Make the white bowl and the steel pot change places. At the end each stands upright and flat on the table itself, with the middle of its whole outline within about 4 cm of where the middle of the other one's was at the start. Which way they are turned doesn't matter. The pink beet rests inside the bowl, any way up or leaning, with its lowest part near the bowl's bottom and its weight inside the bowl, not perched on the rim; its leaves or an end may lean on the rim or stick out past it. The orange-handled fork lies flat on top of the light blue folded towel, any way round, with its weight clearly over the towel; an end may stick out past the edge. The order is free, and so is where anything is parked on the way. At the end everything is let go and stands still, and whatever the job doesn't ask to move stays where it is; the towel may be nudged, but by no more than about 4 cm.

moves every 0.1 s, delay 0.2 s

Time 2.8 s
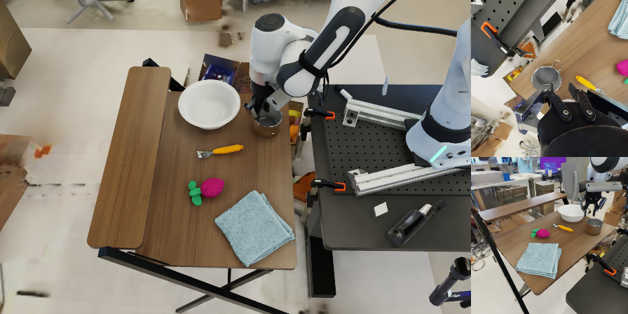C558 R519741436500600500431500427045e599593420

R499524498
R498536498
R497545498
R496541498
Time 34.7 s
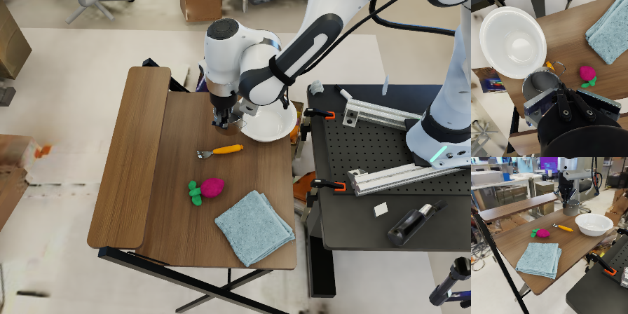C558 R489730423499600499473499404005e589601418

R460525560501496498495
R469542541501497498495
R477556526
R485560511
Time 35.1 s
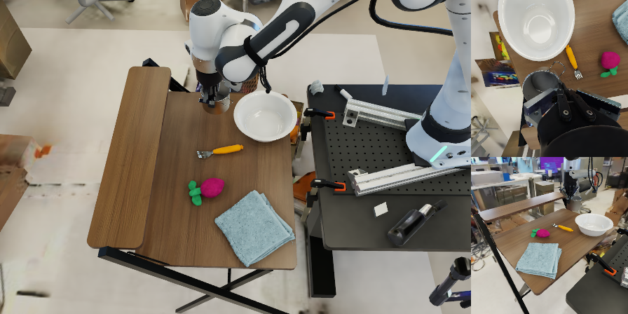C558 R479734442499600499476499403005e582610424

R488559504
R488545503
R489533503
R489517503
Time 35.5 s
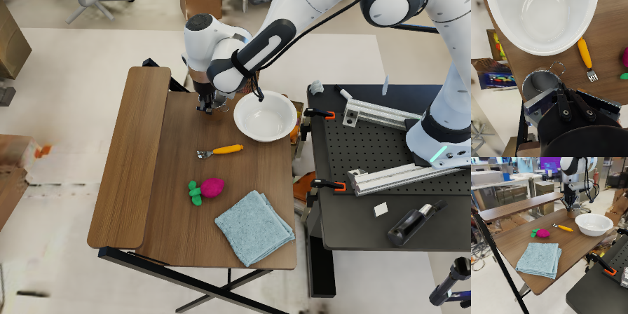C558 R478752444502600499476499403005e575620427

R490507503
R491502503
R494502502
R495503502501499502539
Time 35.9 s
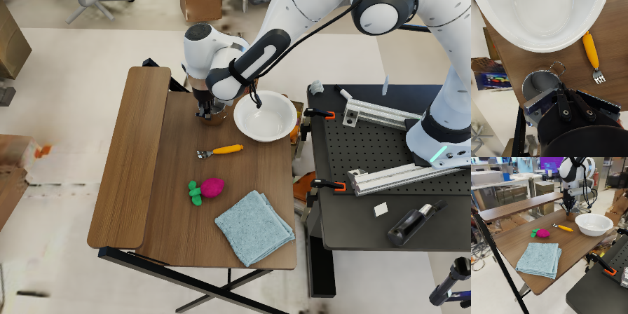C558 R476755444501600499476499403006e573624427

R496503502501499501539
R497503502501499501537
R499502501501500500528
R500502500501500500520
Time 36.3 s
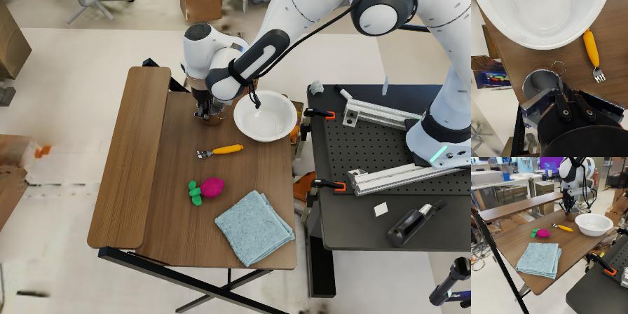C558 R475756445500600499477499403025e573625427

R500501500500500500511
hold
hold
hold
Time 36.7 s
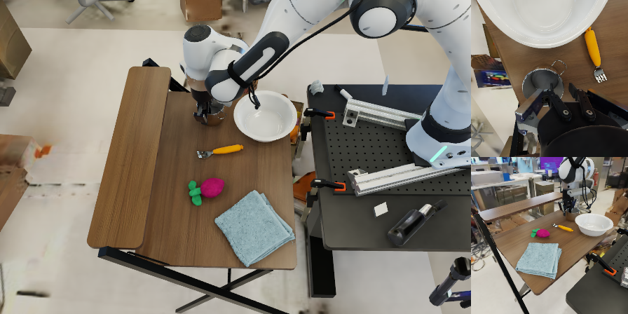C558 R475756445500600500477500403045e573625427

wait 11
R500489499
R501478499
R502469488500498500500
R506463476500496499500
R512467452500485498540
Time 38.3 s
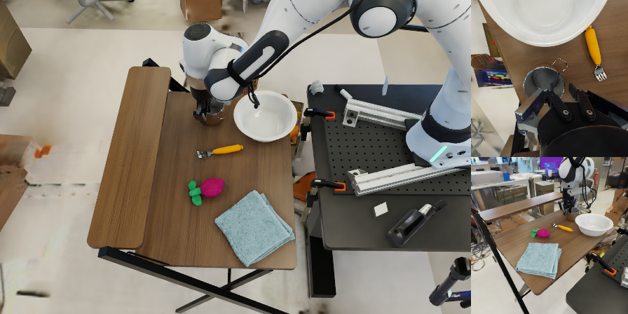C558 R473752444498600500478499402045e573623426

R519474433500476497540
R523483421501466497540
R526489419503460497532
R526492422503456498524
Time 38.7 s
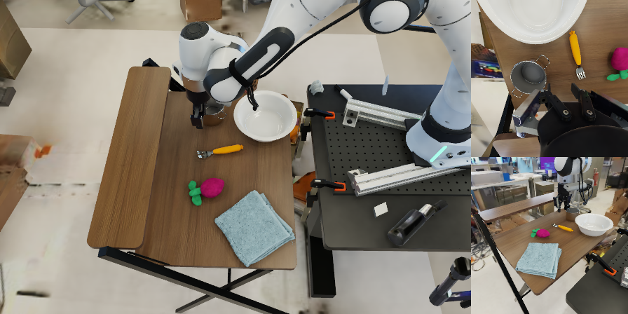C558 R473746428498600497497497400065e575619422

R524493426503454499515
R521493432503458500506
R518494437503461500500
R516494448503469501500
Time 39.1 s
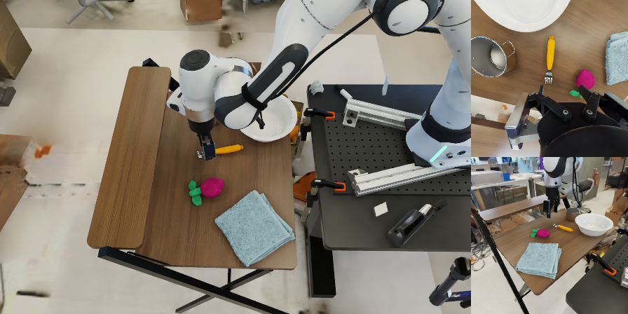C558 R477746402500600497541497409089e576616416

R514494456503476501500
R511495471503484501500
R509495482504489501500
R507495493504493500500
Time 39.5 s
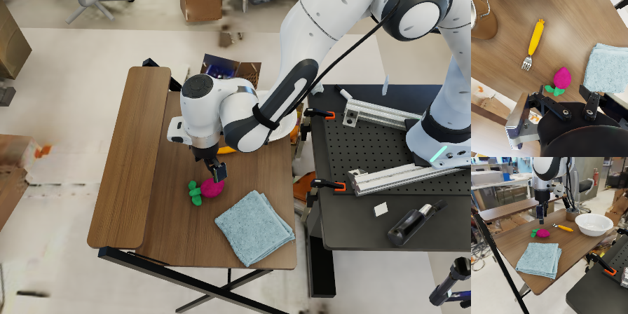C558 R480745383501600497565497424089e577616411

R506496500503496500500
R506496504503498500500
R506496506503498500500
R506496506503499500500
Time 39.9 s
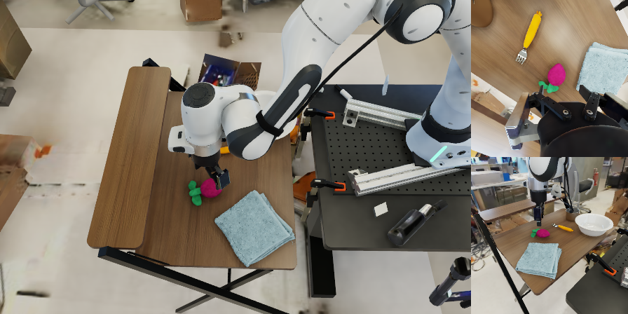C558 R480745381500600497567498426089e577616410

R506496506503499500500
R506496505
R505496504
R504496503
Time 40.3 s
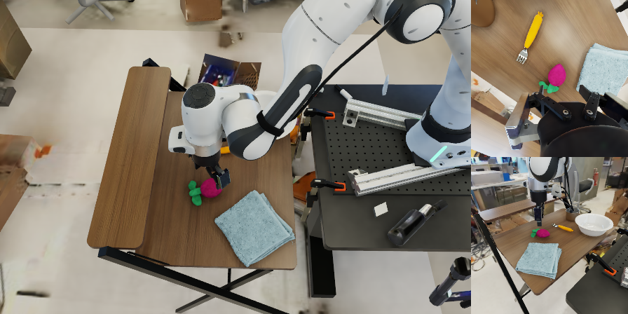C558 R481745382500600498569499427089e577615410

R503497503
R501499502
hold
hold
